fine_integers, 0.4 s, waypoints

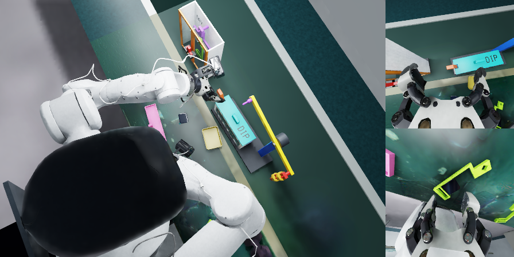R 162 46 39, 6 2 -100, 45 -89 1, 62. L 457 250 206, 79 -11 -60, -14 -99 0, 120. Camera 187 -75 1213, 10 21 -97, 90 -45 0
16207,4552,3938,-30484,-7225,-1062,6170,45656,25005,20602,27530,-1926,13747,12020

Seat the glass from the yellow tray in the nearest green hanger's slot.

16248,4466,3877,-29089,-11557,-495,6194,45656,25005,20602,27530,-1926,13747,12020
